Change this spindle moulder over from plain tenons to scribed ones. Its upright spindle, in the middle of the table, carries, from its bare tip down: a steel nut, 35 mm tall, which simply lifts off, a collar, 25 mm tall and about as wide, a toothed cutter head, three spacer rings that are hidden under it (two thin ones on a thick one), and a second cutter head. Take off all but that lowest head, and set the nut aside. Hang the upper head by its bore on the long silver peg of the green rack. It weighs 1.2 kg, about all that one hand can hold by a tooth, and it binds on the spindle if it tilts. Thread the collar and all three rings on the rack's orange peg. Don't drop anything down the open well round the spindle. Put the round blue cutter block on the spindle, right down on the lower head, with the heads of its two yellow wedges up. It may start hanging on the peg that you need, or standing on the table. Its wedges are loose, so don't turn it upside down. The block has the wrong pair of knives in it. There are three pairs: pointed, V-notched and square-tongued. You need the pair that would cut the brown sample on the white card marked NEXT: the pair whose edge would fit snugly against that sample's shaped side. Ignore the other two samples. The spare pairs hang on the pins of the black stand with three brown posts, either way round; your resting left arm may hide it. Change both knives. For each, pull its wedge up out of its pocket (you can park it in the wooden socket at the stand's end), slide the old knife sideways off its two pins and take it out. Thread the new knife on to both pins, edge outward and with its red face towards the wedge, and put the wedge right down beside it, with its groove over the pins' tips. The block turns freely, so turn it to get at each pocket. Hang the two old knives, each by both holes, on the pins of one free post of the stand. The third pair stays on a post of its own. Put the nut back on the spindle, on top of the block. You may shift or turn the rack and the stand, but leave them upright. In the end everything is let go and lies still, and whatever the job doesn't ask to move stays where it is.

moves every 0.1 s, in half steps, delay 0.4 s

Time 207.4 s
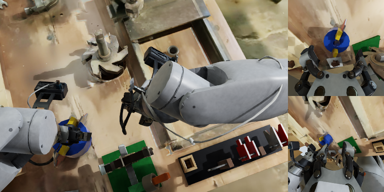C571 R494659297464591518587540472044e596600290 L450676283501599515600500495119e404600211

R487510547521468492500e477454494
R488508550523470493500
R486508551523468493500
R487510547523468493500e464450488
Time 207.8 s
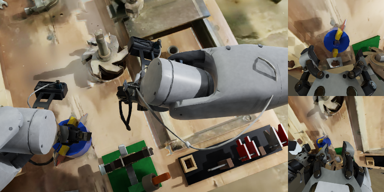C571 R491661306462590523592539500044e593591290 L450676283501599516600500495119e404598211

R488510550524468491500e460450486
R489508552525468489500
R487510551524470491500
R486510549522468490500
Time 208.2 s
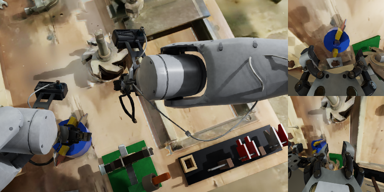C571 R488664315460587528590533527044e588584289 L450676283501599515600500495119e404598211

R486512549522468490500
R487510551522468490500 Le501488503
R487514551522468490500 Le501488503
R486514555522470490500
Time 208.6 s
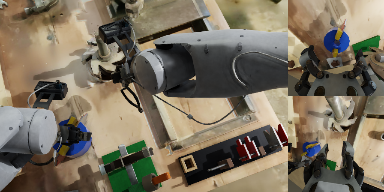C571 R486666325458585532583521552044e581578287 L450676283501599515600500495119e404597211

R476526548515480491500
R468532540507490494500
R465532528503492497500
R478520519
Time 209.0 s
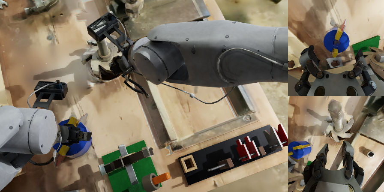C571 R483668335454582535568507573044e575578287 L450676283501599515600500495119e404596211

R483518514
R483516514
R482516510
R485514509
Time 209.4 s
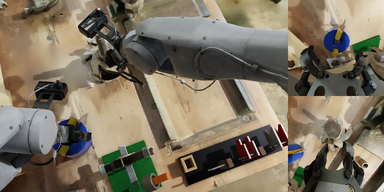C571 R478673342454581536563501578044e568583286 L450676283501599515600500495119e404596211

R488510508
R490510507
R491508505
R491508505
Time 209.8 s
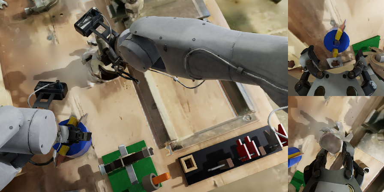C571 R474676345454581536562501578044e563588286 L450676283501599515600500495119e404596211

R491508505
R492506503
R496504500
hold
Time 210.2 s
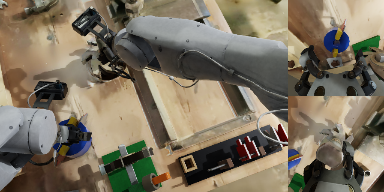C571 R472678347454581536562501578044e561591286 L450676283501599515600500495119e404596211

hold
hold
R498506499
R497510503
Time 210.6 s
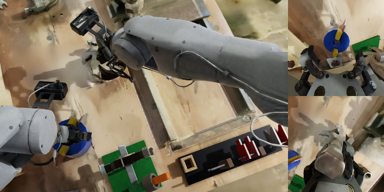C571 R471678348454581536562501578044e559592285 L450676283501599515600500495119e404596211

R495514502
R495512502
R497508501
R499504502500500500495
R500502500500500500495
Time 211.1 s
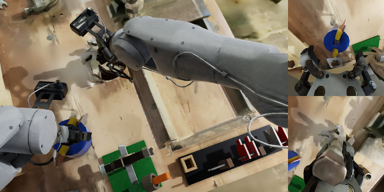C571 R471680348454581536562500578044e559593285 L450676283501599515600500495119e404596211

R498500499500500500495
R498500499500500500495
R500500500500500500495
R500500500500500500495
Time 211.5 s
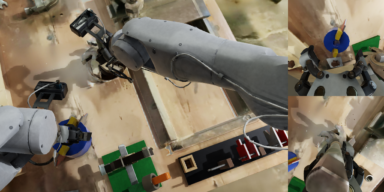C571 R470681348454581536562500578041e558595285 L450676283501599515600500495119e404596211

R500500500500500500495
R500500500500500500495
R500500500500500500495
R500500500500500500495
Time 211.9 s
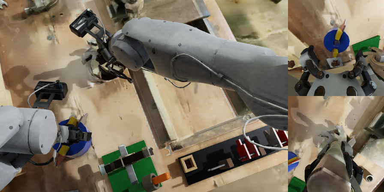C571 R470681348454581536562500578035e558595285 L450676283501599515600500495119e404596211

R500500500500500500509
R500496500
R500492500
R500490500
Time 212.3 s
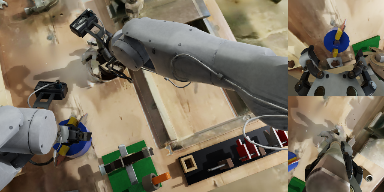C571 R470681348454581536562500578033e558595285 L450676283501599515600500495119e404596211

R500488500
R500492500
R500496500
hold
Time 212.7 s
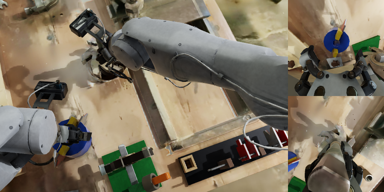C571 R470681348454581536562500578033e558595285 L450676283501599515600500495119e404596211

hold
R497488501500500500505
R497478501
R497468501
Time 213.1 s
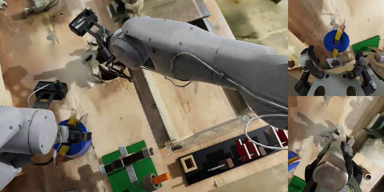C571 R470680348454581536562500578033e558594285 L450676283501599515600500495119e404596211

R497466501
R497462501
R497462501
R497462501
R497464501
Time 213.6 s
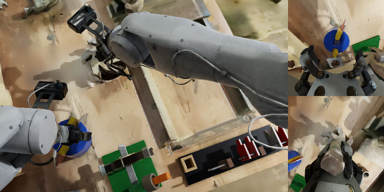C571 R470676348455582536562500578033e558591285 L450676283501599515600500495119e404596211

R497462501
R497462501
R497462501
R497462501
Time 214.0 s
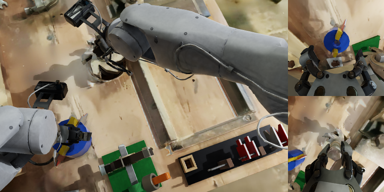C571 R470669348455582536562500578033e559587285 L450676283501599515600500495119e404596211

R497462501
R497462501
R500462500
R500460500
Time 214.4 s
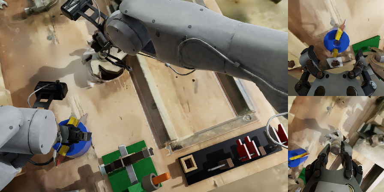C571 R470662348455582536562500578033e560583284 L450676283501599515600500495119e404596211

R497454501
R499448502
R514458478498496508500
R530470454494494517500
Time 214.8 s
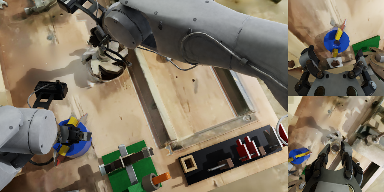C571 R470656348455582536562500578033e561580283 L450676283501599515600500495119e404596211

R538484451491494516500
R539490452491494516500e585490510
R538496445492492518500e590498510
R542500438491492520500
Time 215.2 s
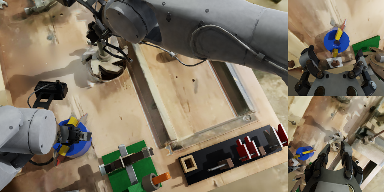C571 R470648346452580535561502579033e564575283 L450676283501599515600500495119e404596211

R528498462494496513500
R528500462494496513500
R534500450494494517500
R543504439492494518500
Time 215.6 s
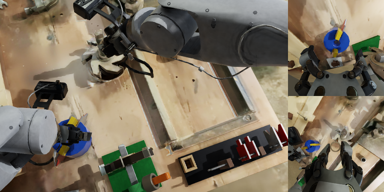C571 R478646333440575526555515582033e583572285 L450676283501599515600500495119e404596211

R530502463494498513500
R530502463494496513500
R536502450494494517500
R544508441493496521500
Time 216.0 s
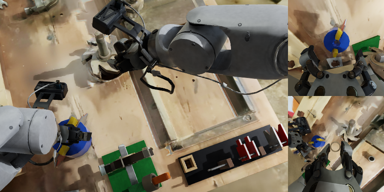C571 R483646323430569520549525584033e595572284 L450676283501599515600500495119e404596211

R530506463496498514500
R528506462494498513500
R532504449494496517500
R543510439493496521500e574544477
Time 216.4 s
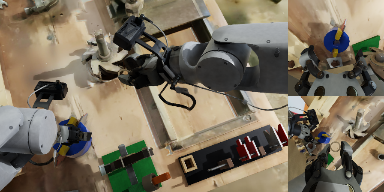C571 R489646315424563515543532584033e606574283 L450676283501599515600500495119e404596211

R531508461494498513500e550534483
R529508460493500515500
R532506449495498520500
R543514436493498521500
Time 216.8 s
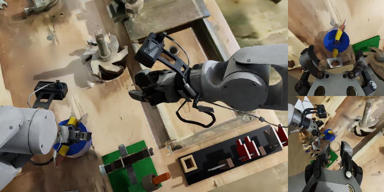C571 R495647303415552511535540584033e618579280 L450676283501599515600500495119e404596211

R530510463494500513500
R529508460496500514500
R534504450498498519500
R543510436493498521500
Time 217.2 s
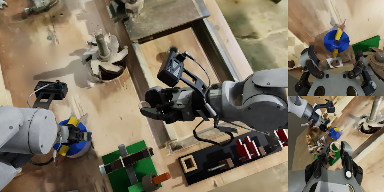C571 R501647294409541507528547584033e628586275 L450676283501599515600500495119e404596211

R528508462494500513500
R526508461496500514500
R532504449500498520500
R542512438494500522500
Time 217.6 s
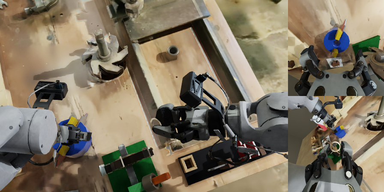C571 R508648284405530505520551584033e637592269 L450676283501599515600500495119e404596211

R528510462494502513500
R524512462494502513500
R523508454499500517500
R525516450497498516500
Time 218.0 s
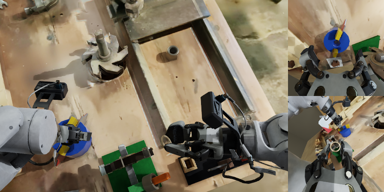C571 R513649274402518503512553584033e644598262 L450676283501599515600500495119e404596211

R521514459497500512500
R514512480
R498516490
R488516492
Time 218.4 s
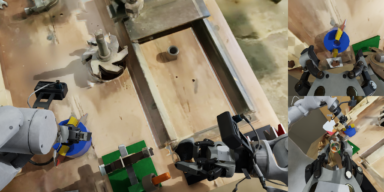C571 R518650265400506502505555583033e648603256 L450676283501599515600500495119e404596211

R486522487500496500500
R490518489
R493518492
R494514493
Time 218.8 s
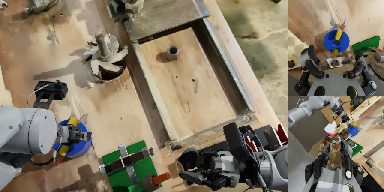C571 R520651262400502503504556582033e648604255 L450676283501599515600500495119e404596211

R492514494
R492514494
R494512495
R497508497
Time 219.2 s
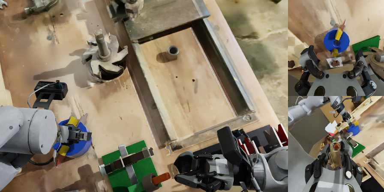C571 R517654260400502502503557582033e644604262 L450676283501599515600500495119e404596211

R500504500
hold
hold
hold
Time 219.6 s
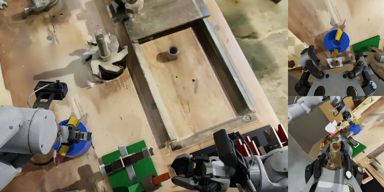C571 R516656259400502501502556583033e641605265 L450676283501599515600500495119e404596211

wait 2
R495504496
R491506496
R489508495499500502500
R495506498
R494508495
R491506496
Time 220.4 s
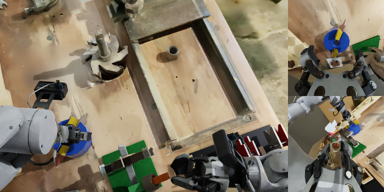C571 R516657259400502502503556583033e640606266 L450676283501599515600500495119e404596211

R490506493
R494504495
R493506497
R490506498
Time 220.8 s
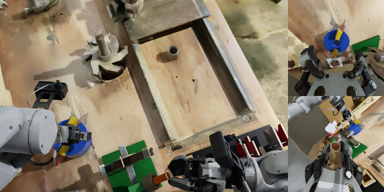C571 R514658258400501502502557582033e638607269 L450676283501599515600500495119e404596211

R489506495
R493504497
R493504497
R493506497
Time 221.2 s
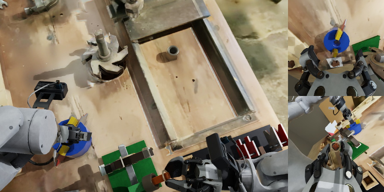C571 R513659257400502502502557582033e636608271 L450676283501599515600500495119e404596211

R489506495
R493506497
R493504497
R493506497
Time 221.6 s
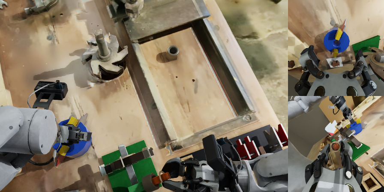C571 R511660257400501502502557582033e634609273 L450676283501599515600500495119e404596211

R489506495
R493504497
R496502498
hold
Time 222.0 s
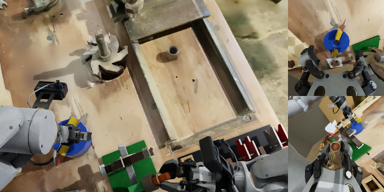C571 R509661256400502502502557582033e631610274 L450676283501599515600500495119e404596211

hold
hold
hold
R500500500500500500514
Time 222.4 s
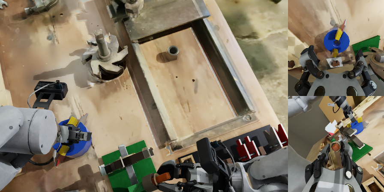C571 R508662256400502502502557582033e630611275 L450676283501599515600500495119e404596211

R500500500500500500513
R500500500500500500510
hold
hold
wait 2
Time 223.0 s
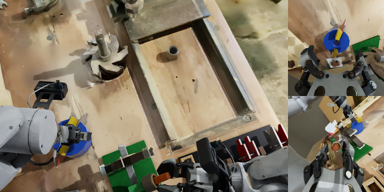C571 R508662256400502502502557582045e630611275 L450676283501599515600500495119e404596211

R537476515
R574454531
R552462564504508491500
R513480583506512481500
R493486567507508484500
R481490562507506484500
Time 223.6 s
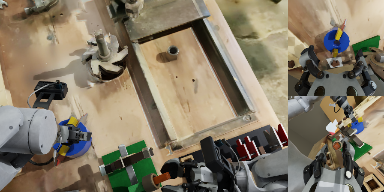C571 R513659256400502499501557582046e634608272 L450676283501599515600500495119e404596211

R472504562506506478500
R465504563508504477500
R477502536506502487500
R477502536506502487500
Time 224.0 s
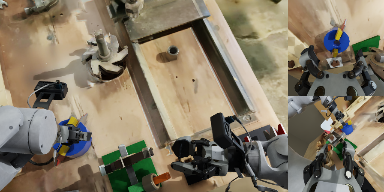C571 R516657270401514506513555583046e643602263 L450676283501599515600500495119e404596211

R472510551506504478500
R465506563509504476500
R463506562508504477500
R463508562506504477500
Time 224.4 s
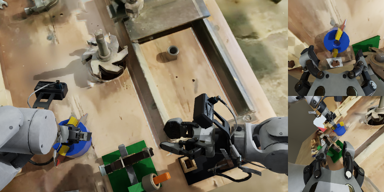C571 R511658280404526510523550584046e637597269 L450676283501599515600500495119e404596211

R462508564506504477500
R476502538506502487500e469492519
R476502538507502485500e468492518
R474512552504506477500
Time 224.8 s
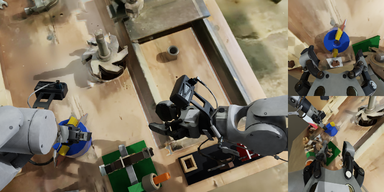C571 R505661293411542516535542584046e629592276 L450676283501599515600500495119e404596211

R464508565506506477500
R474502537506502487500
R474504537504502486500
R474510552505504480500
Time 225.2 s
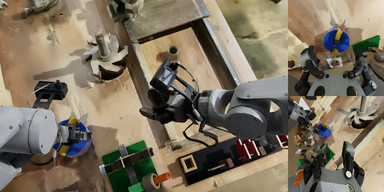C571 R500663303418553520543535583046e620589281 L450676283501599515600500495119e404596211

R463506567508506477500
R475502539504504486500
R474504537504502486500
R474512552504504477500
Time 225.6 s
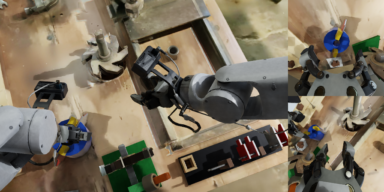C571 R495665312426562525550526583046e610586285 L450676283501599515600500495119e404596211

R464510565507506475500
R474504537504504486500
R473508534503502488500
R472516551504504482500
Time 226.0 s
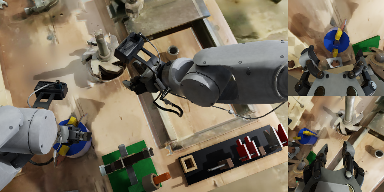C571 R490667323436571529556517581046e599584288 L450676283501599515600500495119e404596211

R464514560506506478500
R458524549504504486500
R452532542503500493500
R467534529
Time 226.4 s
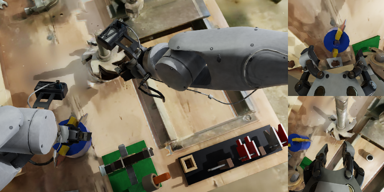C571 R485668333446577534560508580046e586583289 L450676283501599515600500495119e404596211

R472528522
R475526521
R476526520
R480522515
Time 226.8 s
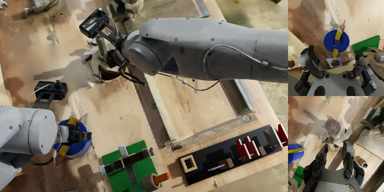C571 R477673342453580537562501578046e571587288 L450676283501599515600500495119e404596211

R487516509
R494514504
R497516503
R497516503
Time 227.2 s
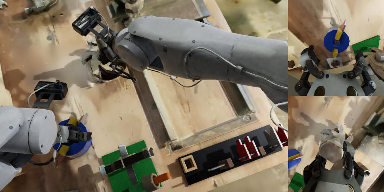C571 R472677347453580537562501578046e564593287 L450676283501599515600500495119e404596211

R497516501
R500512500
R502506501499500497495
R502502501500500500495
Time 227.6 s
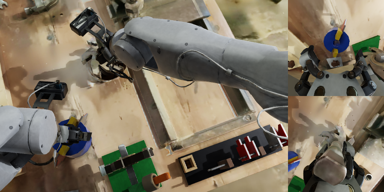C571 R470680348453580537562500578046e561596287 L450676283501599515600500495119e404596211

R500500500500500500495
R503502499500500500495
R504502502501500498495
R502500501500500500495
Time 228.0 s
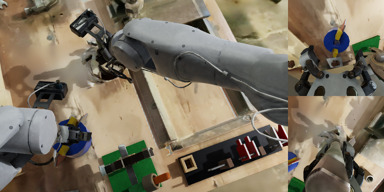C571 R470681348454581537562500578044e560598286 L450676283501599515600500495119e404596211

R502500501500500500495
R500500500500500500495
R500500500500500500495
R500500500500500500495
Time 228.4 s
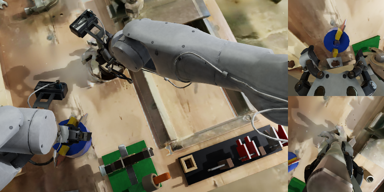C571 R470681348454581537562500578037e560598286 L450676283501599515600500495119e404596211

R500500500500500500495
R500500500500500500495
R500496500500500500509
R500492500
